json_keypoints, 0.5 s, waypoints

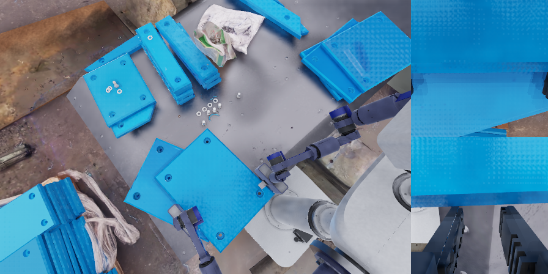R 155 39 114, -3 1 -100, 100 -1 -3, 20. L 292 461 106, -4 3 -100, -100 -3 4, 78. Camera 326 287 1196, 18 -16 -97, -67 -74 -1
{"right": {"points": [158.4, 38.3, 233.7, 134.4, 39.1, 114.4, 174.6, 38.6, 113.1]}, "left": {"points": [297.3, 456.6, 226.0, 243.1, 459.4, 108.3, 340.9, 462.2, 104.0]}}

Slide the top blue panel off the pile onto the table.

{"right": {"points": [154.3, 9.7, 233.5, 129.8, 10.4, 114.3, 170.3, 8.9, 112.8]}, "left": {"points": [300.1, 422.4, 226.2, 246.2, 425.1, 108.3, 344.1, 425.0, 104.3]}}
